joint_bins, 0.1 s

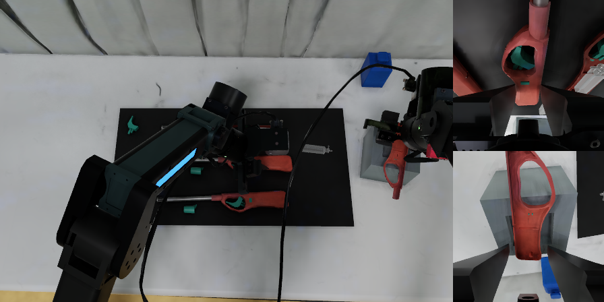R joints -6 121 85 -33 3 8, 472 -305 102, 34 -8 -94, 23 97 0, 46. L joints -25 147 105 -29 31 58, 446 -49 22, 3 -58 -81, 100 4 1, 29. Camera 140 -6 853, 36 4 -93, 4 -100 -2

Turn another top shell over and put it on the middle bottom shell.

128 128 128 128 128 128 140 128 128 128 128 128 128 56
